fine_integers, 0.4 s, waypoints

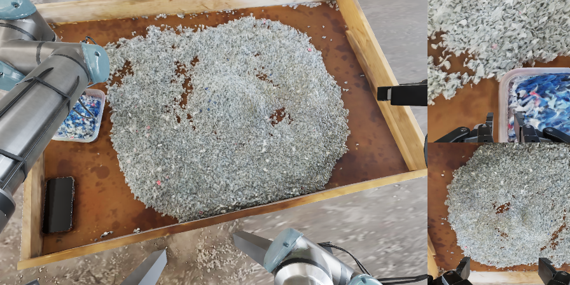R 382 -367 424, 50 0 -87, 0 100 0, 88. L 713 304 59, 0 0 -100, -97 24 0, 30. Camera 252 19 730, 28 -14 -95, -20 -98 9
38164,-36712,42378,-68,26184,-8,8758,71254,30373,5928,-19325,24720,-41,3007

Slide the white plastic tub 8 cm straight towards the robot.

38165,-36713,42379,-68,26184,-8,8760,71319,30204,5063,-19290,24794,6,10
